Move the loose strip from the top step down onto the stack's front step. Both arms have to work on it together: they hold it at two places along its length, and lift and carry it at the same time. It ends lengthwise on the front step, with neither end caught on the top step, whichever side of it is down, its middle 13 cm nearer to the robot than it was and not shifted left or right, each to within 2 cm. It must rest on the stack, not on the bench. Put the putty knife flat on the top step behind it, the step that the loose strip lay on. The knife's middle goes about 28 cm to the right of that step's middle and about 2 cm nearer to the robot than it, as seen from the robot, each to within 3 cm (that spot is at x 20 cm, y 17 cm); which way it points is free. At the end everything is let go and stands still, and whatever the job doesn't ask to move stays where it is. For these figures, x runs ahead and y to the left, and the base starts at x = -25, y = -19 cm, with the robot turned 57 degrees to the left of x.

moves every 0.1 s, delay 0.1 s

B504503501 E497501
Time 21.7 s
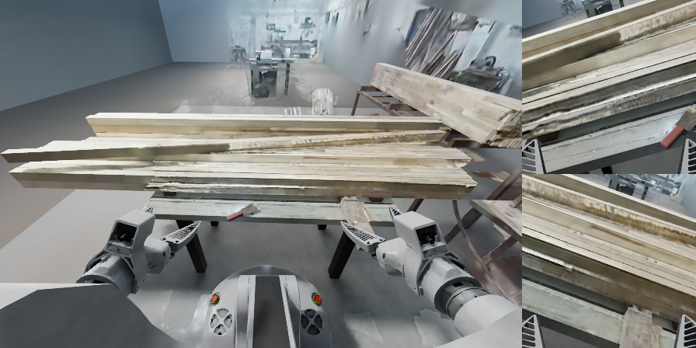C537 R572597335495539592596478514119e549559175 L446600334501536593596527488119e390534198 E500536

B509505500
B513507500
B517509501
B518510501
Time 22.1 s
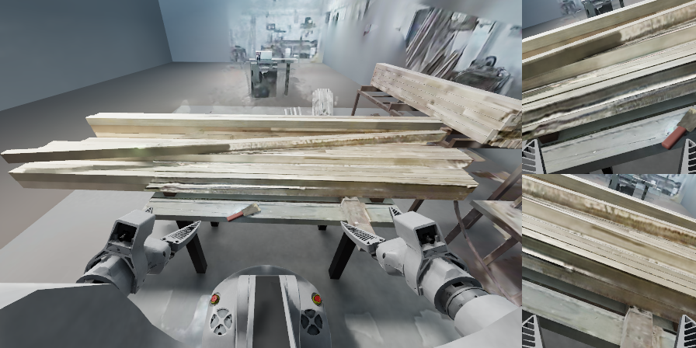C537 R571597336495539592596478514119e549559175 L446600335501536593596527488119e389534199 E500536

B519511500
B519511500
B519511500
B519511500
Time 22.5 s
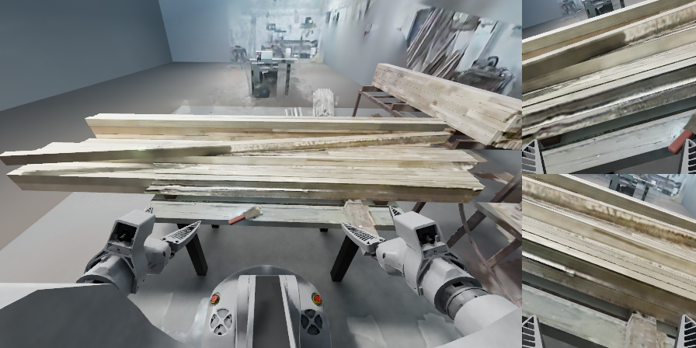C537 R567601335494539592596478515119e546563175 L441603333500536593596527489119e386538196 E500536

B519511500
B519511500
B520511500
B520510500
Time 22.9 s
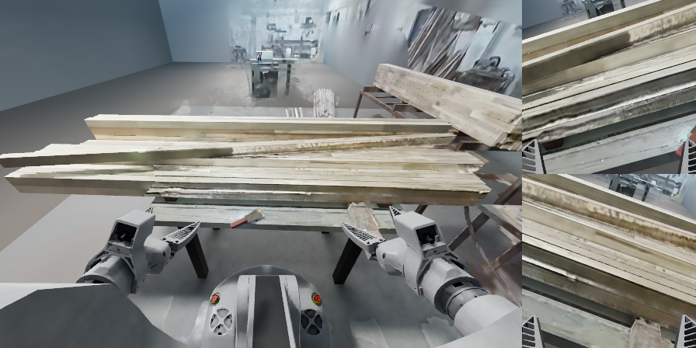C536 R570596337494539592596478515119e550559177 L445599335500536593596527489119e390534198 E500536

B520510500
B519510500
B519511500
B519511500
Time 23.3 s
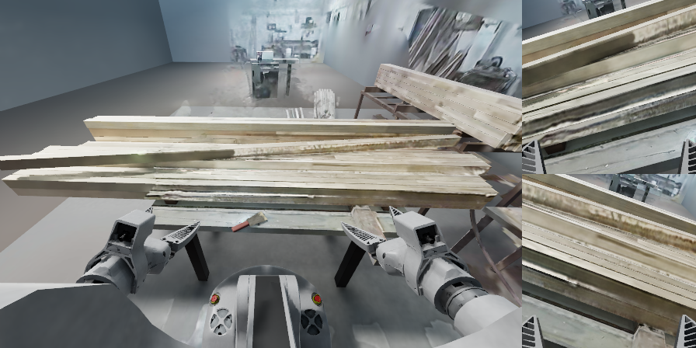C537 R570597335496539592596478514119e548560175 L445600335502536593596527488119e388535199 E500536

B519511500
B520511500
B520511500
B520511500
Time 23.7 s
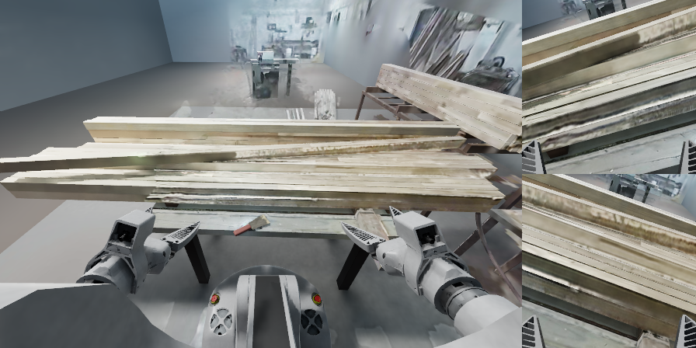C536 R570595337495539592596478514119e548557177 L445597337501536593596527488119e388532200 E500536

B519511500
B519511500
B519511500
B519511500
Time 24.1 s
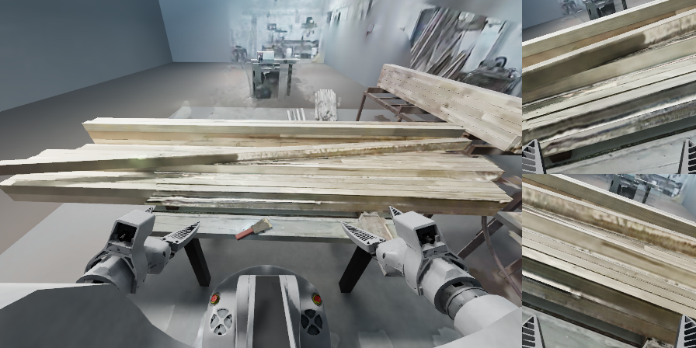C537 R571599337495539592596478515119e550562176 L446602335501536593596527489119e390537199 E500536

B519511500
B519511500
B519510500
B520510500
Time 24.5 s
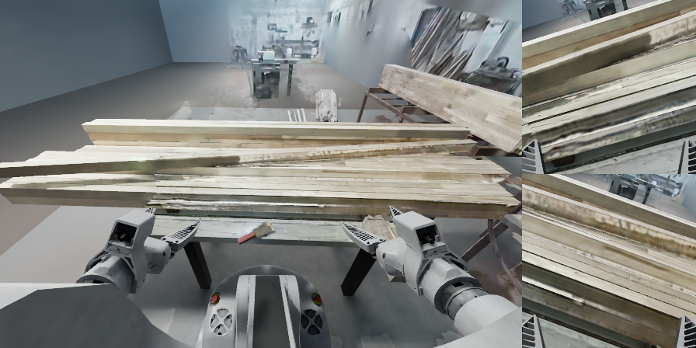C537 R570597337495539592596478514119e548560177 L445600336501536593596527488119e388535200 E500536

B520510500
B520511500
B520511500
B519511500
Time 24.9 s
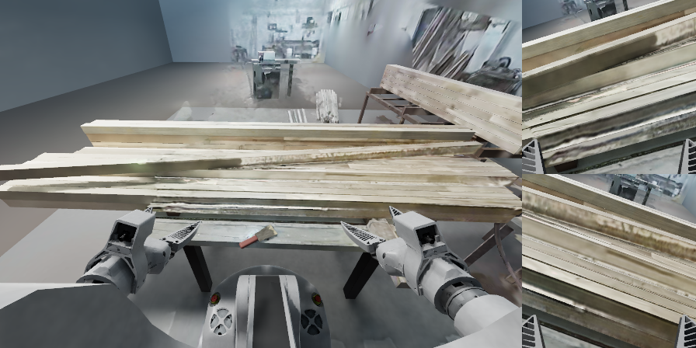C536 R570596336494539592596478515119e549558176 L445598334500536593596527489119e389533197 E500536

B519511500
B519511500
B519511500
B519511500
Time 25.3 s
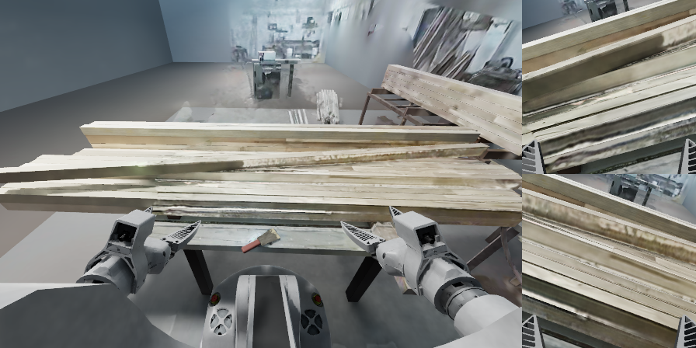C536 R570597338495539592596478515119e549559178 L445599337501536593596527489119e389534200 E500536

B519511500
B519511500
B520511500
B520511500
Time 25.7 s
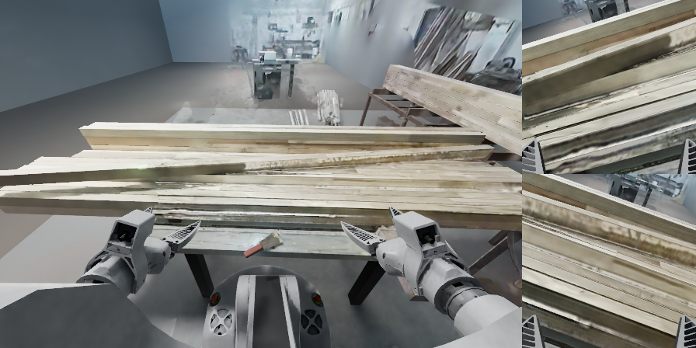C537 R570599332497539592597478513119e546562172 L445602333503536593595527487119e387537198 E500536

B520511500
B520511500
B519510500
B519510500
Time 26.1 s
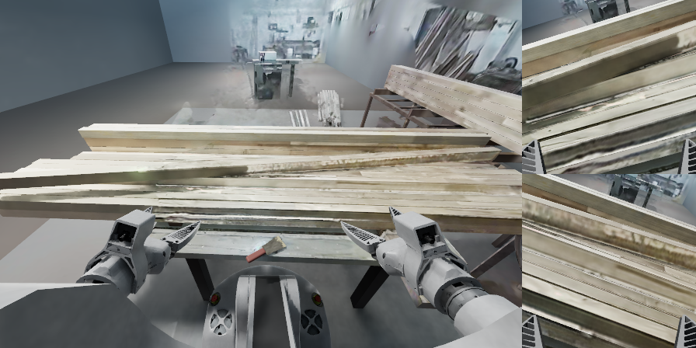C535 R567593335494539592596478516119e547556174 L442596332500536593596527489119e387531195 E500536

B519510500
B519511500
B519511500
B519511500
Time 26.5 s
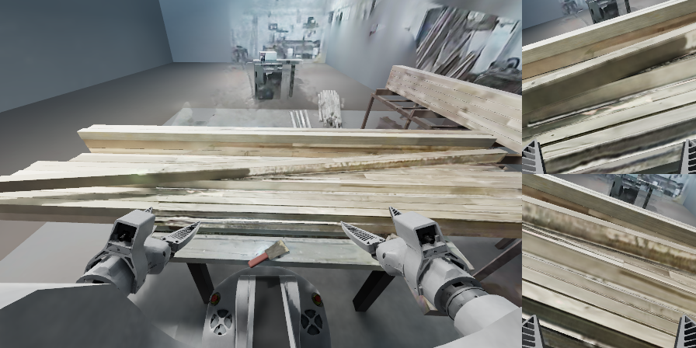C537 R570597336494539592596478515119e549560175 L445600334500536593596527489119e389535197 E500536

B519511500
B520511500
B515509500
B511506500
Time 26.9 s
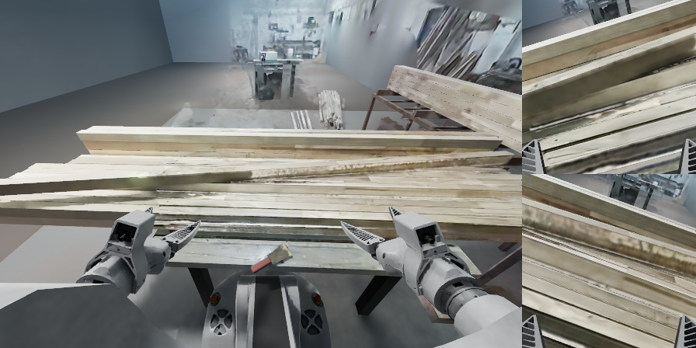C536 R570593338495539592596478514119e548556178 L445596337501536593596527488119e388531201 E500536

B507504500
hold
hold
hold
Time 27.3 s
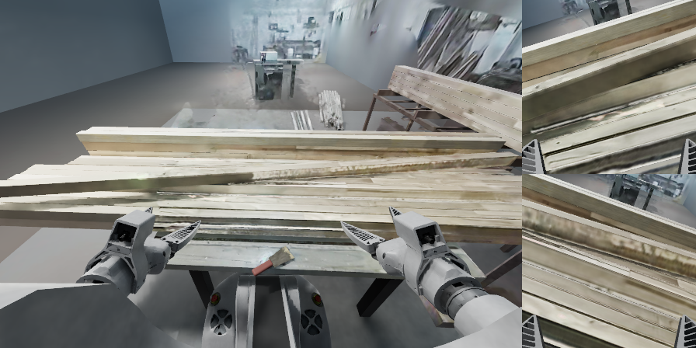C536 R572595336494539592596478515119e552559176 L446598334500536593596527489119e391533197 E500536

hold
R499497505500498500500 L500499505500502499500
R498494510500496499500 L501497509501504497500
R498491514500495499500 L500497511501504496500
R497490515500494499500 L499497511500504496500e509509489
R498491513501495499500 L499497510500503497500e511512488
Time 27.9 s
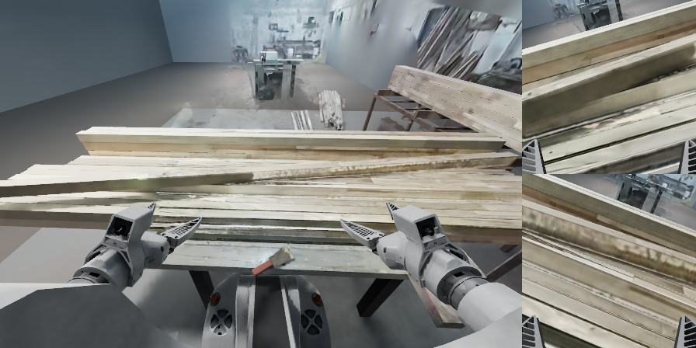C536 R571594339490540591595477521119e555564179 L447597337507535593596524484119e392532197 E500536

R498491513501496499500 L496496511501502497500
R498493514500495500500 L498496512501504497500
R497491515500494499500 L499496513501504497500
R497490515501495499500 L500496513501504497500e505513498
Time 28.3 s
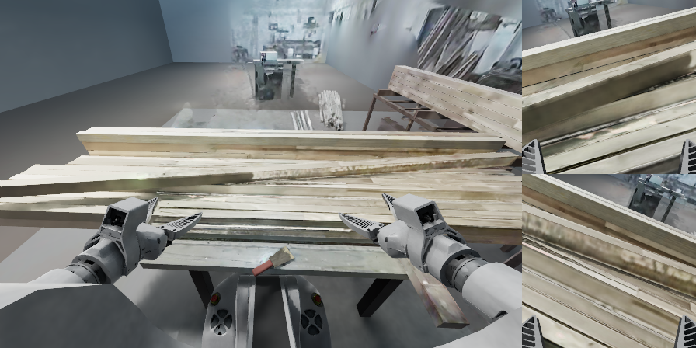C536 R571592344484540590593475527119e560573186 L447596341513534593596520479119e394535194 E500536

R497490515501495499500 L501495513502505496500e506515498
R498493512500496499500 L497495511501503497500
R498493512500496499500 L497495511501503497500
R498492513500495499500 L500496512501504497500
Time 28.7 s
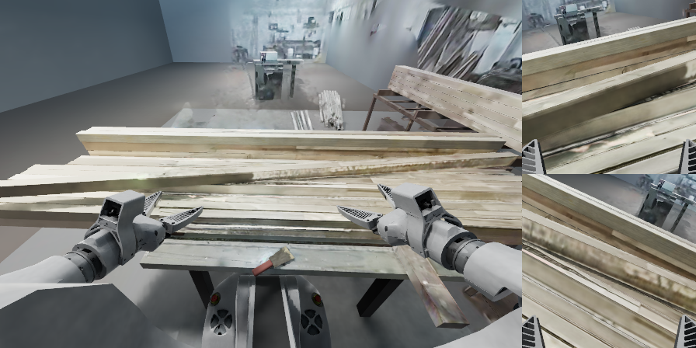C536 R570589349479540589591474533119e566581194 L447595345520532592595516473119e394539195 E500536

R498491515500495499500 L500495514502505497500
R498491515500495499500 L501494515502505497500e498511508
R498491515500495498500 L500494515502505497500e498511509
R499491515500495498500 L499493515502505497500
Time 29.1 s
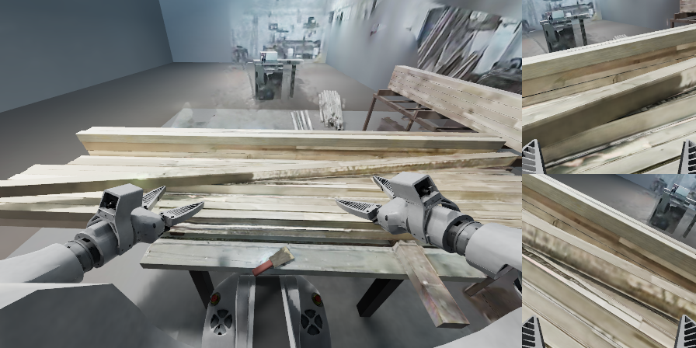C536 R569586354473541587588473540119e573587203 L447594350528530591593513467119e393541198 E500536

R499493510500497499500 L499494510501503498500
R499494510500497499500 L500495510501503498500
R498494512500496499500 L501496511501505497500
R499492514500495498500 L500494514501505497500
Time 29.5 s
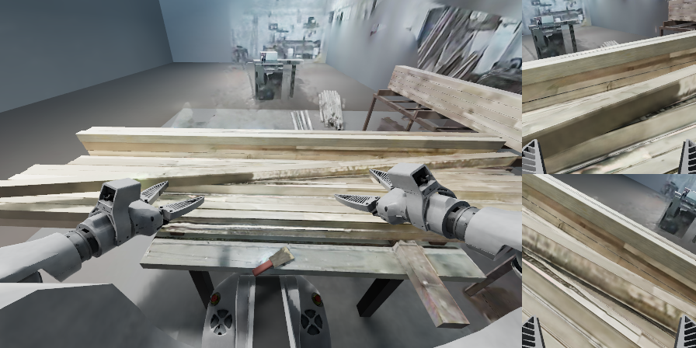C536 R568584358469542586585471544119e579591212 L447592354534528590592510462119e392543201 E500536

R499492515500495498500 L499492515502505497500
R499492515499495498500 L500492515502505497500
R499491515499495498500 L501493515502505497500
R500492511500497499500 L502496510501504498500
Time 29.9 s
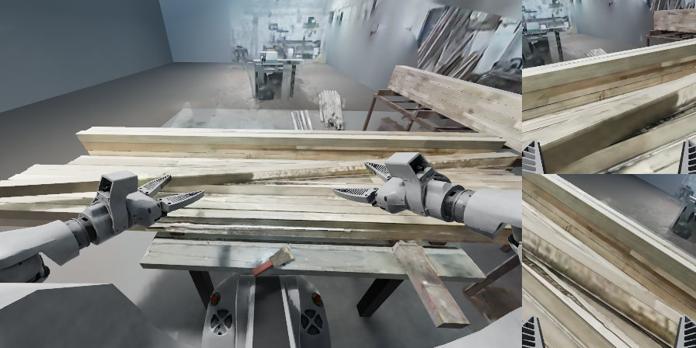C536 R567582363464544583581470551119e586593223 L447590359542525587589508455119e389545207 E500536

R500493511500497499495 L501495510501504498495
R500495512499497498495 L502495512501505498495
R501493515499496497500 L502494514501506498500
R498493515499495498500 L502493514501506498500
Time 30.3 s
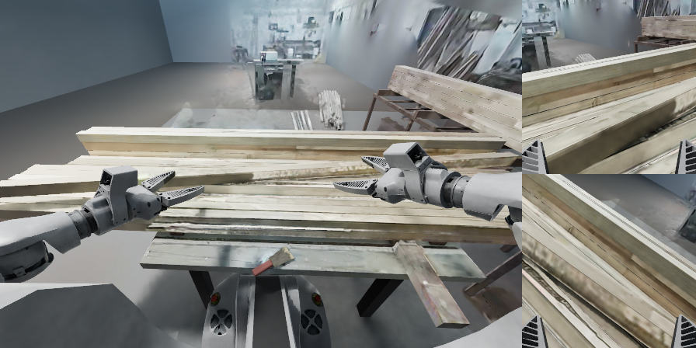C536 R567580368462545581577468555114e592593231 L447589363548523585586506450114e387546213 E500536

R497493515499495498500 L501493515501506497500
R497493515498496498500 L501493515502506497500
R498495509499497498500 L500493511502504499500
R499495510499497498500 L500493511501504499500
